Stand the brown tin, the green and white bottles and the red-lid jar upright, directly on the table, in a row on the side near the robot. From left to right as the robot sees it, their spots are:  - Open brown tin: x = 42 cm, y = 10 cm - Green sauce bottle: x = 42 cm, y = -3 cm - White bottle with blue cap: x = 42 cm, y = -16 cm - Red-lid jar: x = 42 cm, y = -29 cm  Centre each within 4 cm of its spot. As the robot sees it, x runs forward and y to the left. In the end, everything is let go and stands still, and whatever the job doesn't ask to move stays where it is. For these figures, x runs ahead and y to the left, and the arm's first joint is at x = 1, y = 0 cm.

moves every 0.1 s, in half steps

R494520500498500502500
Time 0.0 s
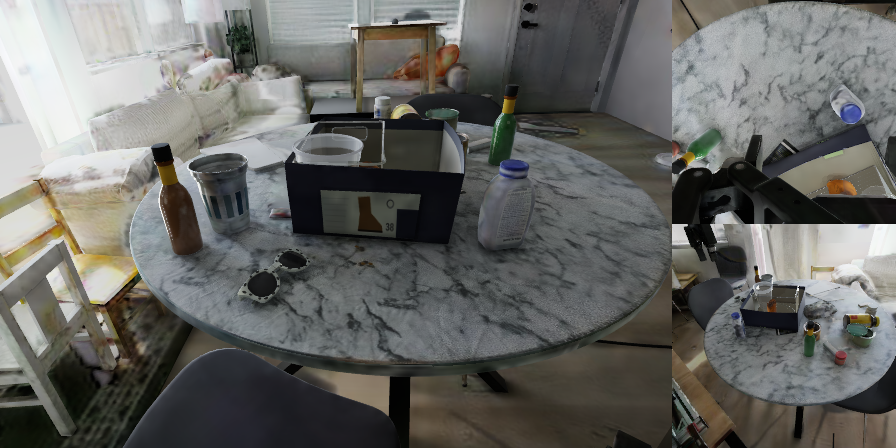C530 R580488379515598511435518426089e662418296

R486538499496500504500
R472576497494498510500
R460608494490498512500
R450638492487498516500
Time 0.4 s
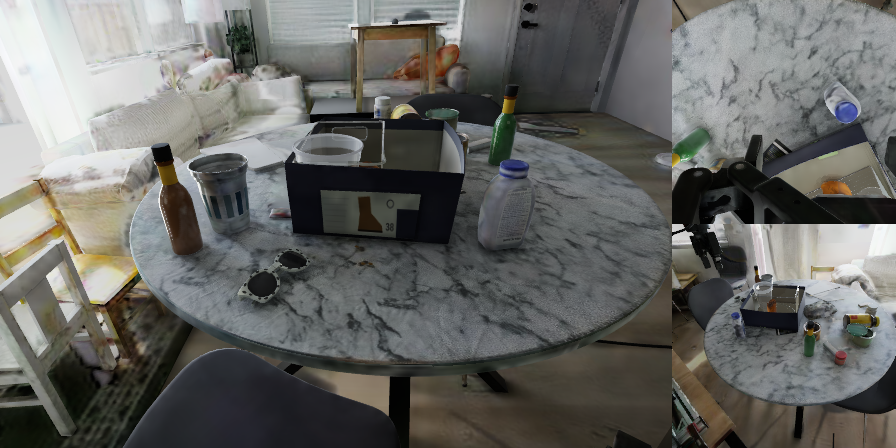C530 R577498379512599509435515426089e660417298

R444656490485498515500
R440664490485496515500
R440666490485496515500
R442656490487496514500
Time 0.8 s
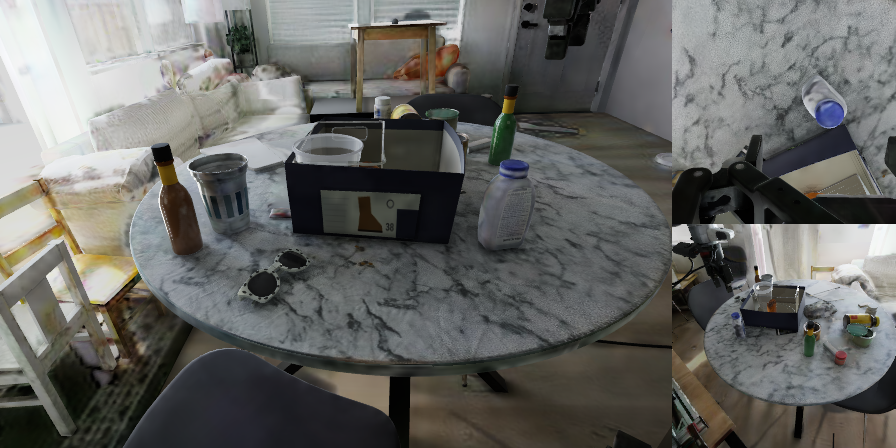C530 R569522378506600503435506424089e653416305

R446646492490496512500
R454618494494496510500
R462592497496496508500
R474554497498498506500
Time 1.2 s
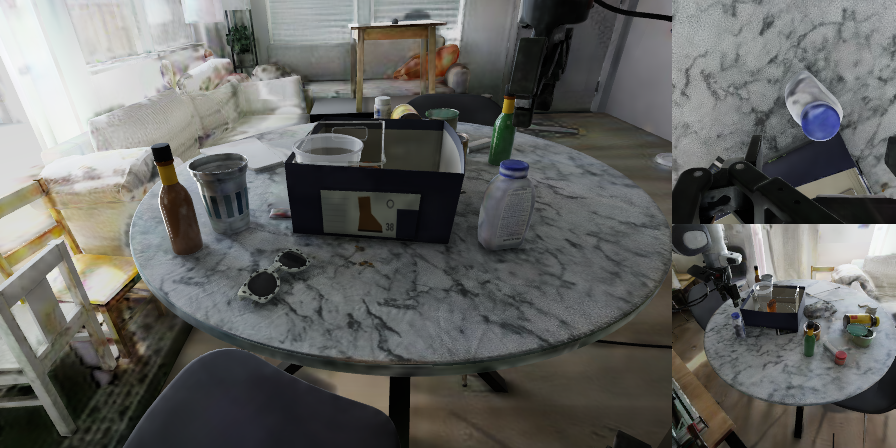C530 R563540378503600501436502424089e644415314

R482524497498498506500
R488504496
R490496496
R492494496
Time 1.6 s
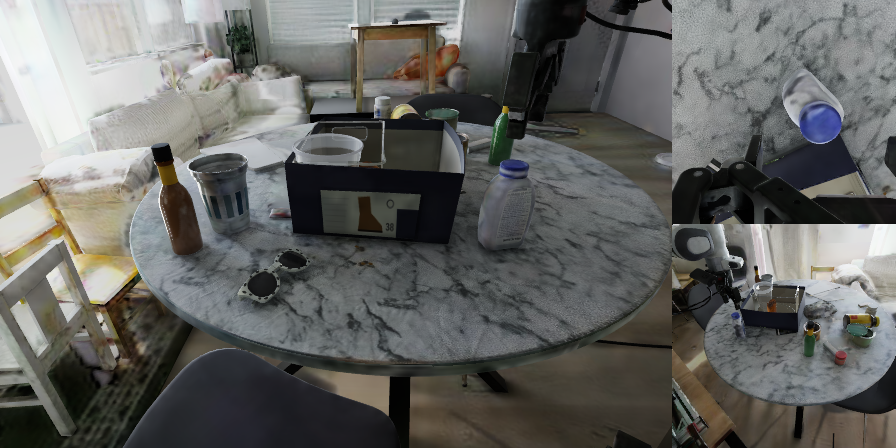C530 R562543378502600501436502424089e641415316

R492494496
R494494496
R498496498
R500496498
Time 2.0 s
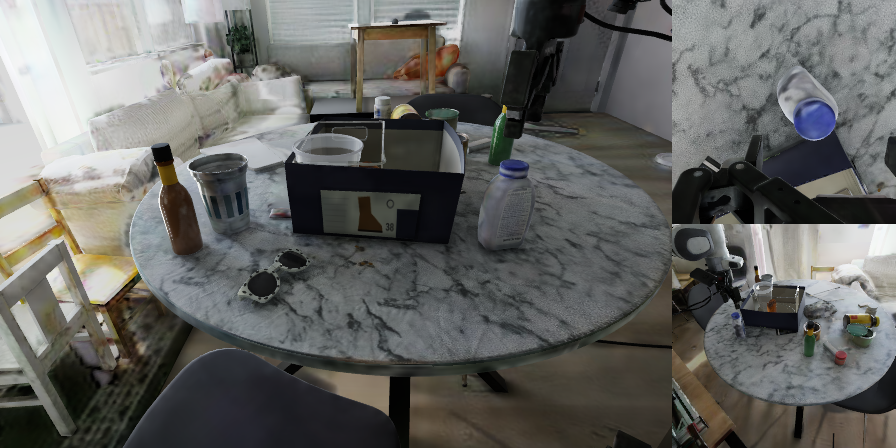C530 R561542378500600500436500423089e641415316

R502496498
R502498498
hold
R504500498
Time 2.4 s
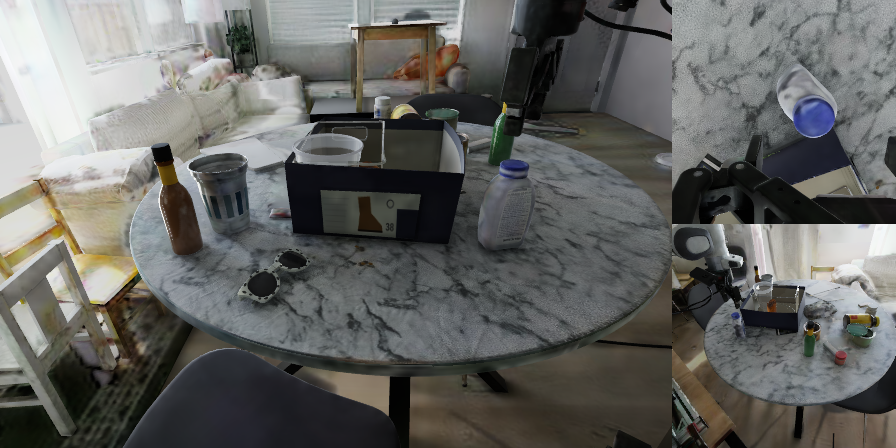C530 R561542378500600500436500423089e642415316

R504502498
R504502498
hold
hold
hold
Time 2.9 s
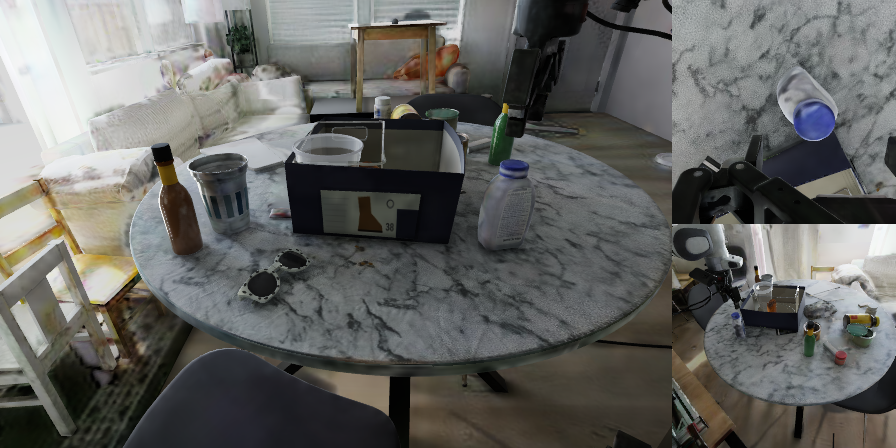C530 R561542377500600500436500423089e642415316

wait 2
R498518502
R496536502
R496556502
R496572502
R494572504
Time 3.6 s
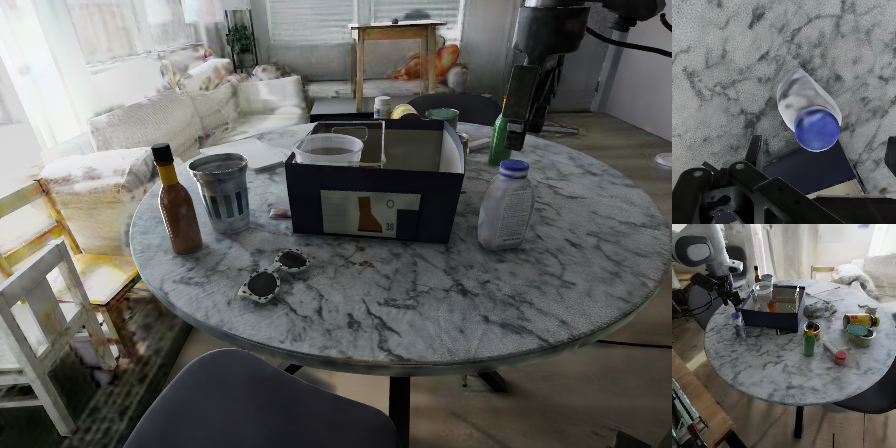C530 R562547377499600501436500423089e640415317

R492566504
R492550506
R492538506
R492526506500500498483
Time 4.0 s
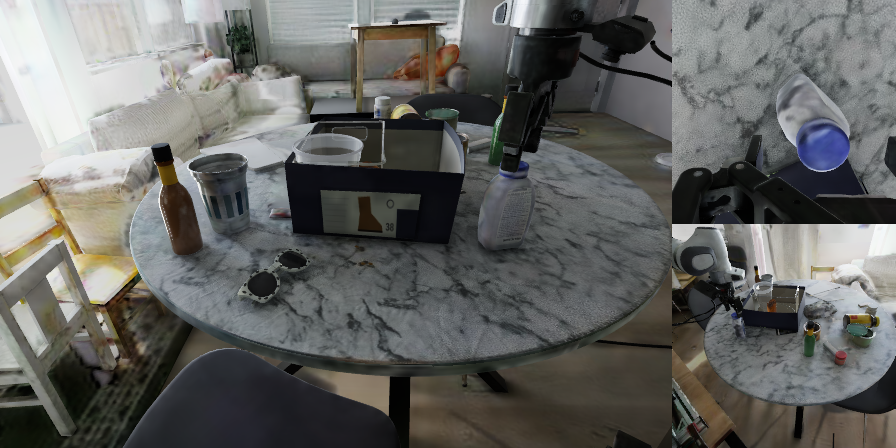C530 R562554377500600500436500423088e636416321

R492518504500500498483
R492512504500500498473
R492510504500500498484
R492510506500500498460
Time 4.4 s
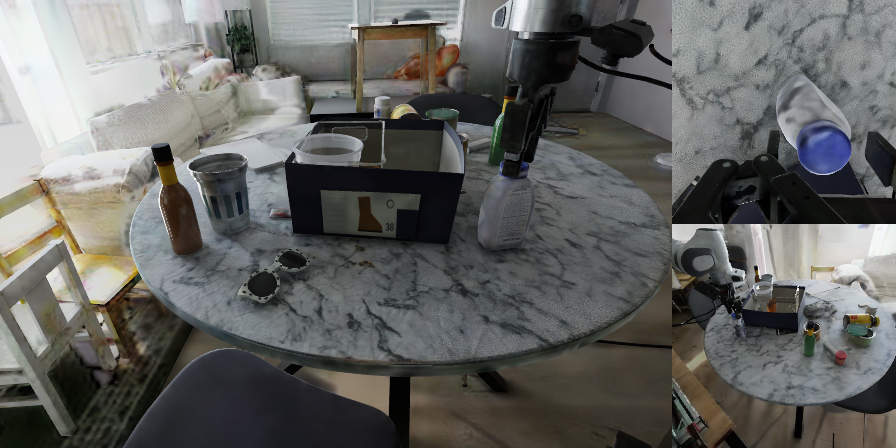C530 R562555377500600500436500423062e635416321

R492510506500500498460
R492510506500500498460
R492508506500500498460
R492504506500500500463
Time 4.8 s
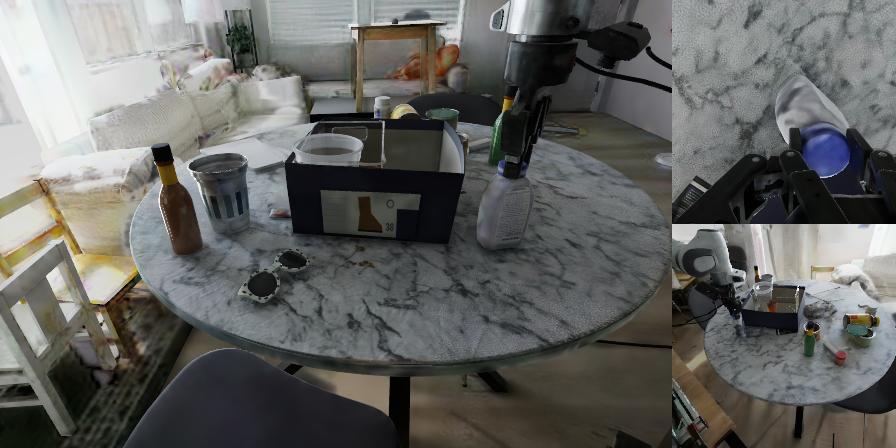C530 R561555377500600500436500423038e634416322

R496504502500500498463
R498504500500500498463
R500504500
R502504498
